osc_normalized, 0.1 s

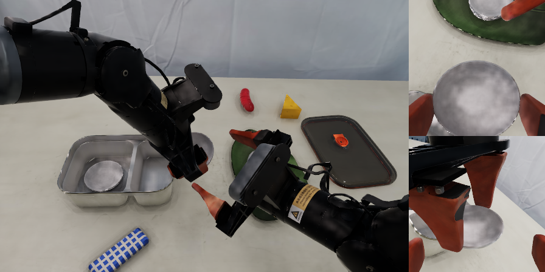R 269 -34 154, 68 70 -22, 72 -57 40, 96. L 301 15 145, 30 -35 -89, -88 -46 -11, 78. Camera -7 -6 485, 71 -1 -70, 1 -100 2

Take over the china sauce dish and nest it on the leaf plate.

[0.042, 0.040, -0.011, 0.000, 0.000, 0.000, -0.94, -0.002, 0.002, -0.001, 0.001, -0.005, -0.001, -0.31]
